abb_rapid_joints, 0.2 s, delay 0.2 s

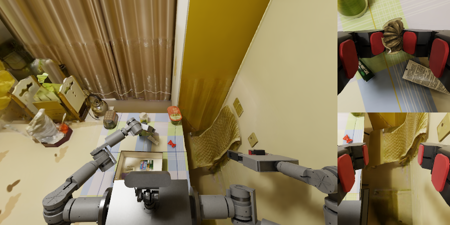R joints 124 47 98 90 -42 93 6, 263 -499 905, 58 1 -81, 0 -100 -1, 106. L joints -148 -105 146 -51 -24 72 -34, 709 89 497, 45 -18 -87, -38 -92 -1, 13. Camera -122 -49 1695, 66 -4 -75, -2 -100 3
T_ROB_R: MoveAbsJ [123.8,47.0,98.3,90.1,-42.1,93.4,6.1], vmax, fine, tool0;
T_ROB_R: g_MoveTo 106.0;
T_ROB_L: MoveAbsJ [-148.2,-104.8,146.4,-50.6,-24.3,72.3,-33.7], vmax, fine, tool0;
T_ROB_L: g_MoveTo 12.9;

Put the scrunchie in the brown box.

T_ROB_L: MoveAbsJ [-155.7,-104.7,143.4,-61.1,-31.5,90.7,-36.8], vmax, fine, tool0;
T_ROB_L: g_MoveTo 4.0;
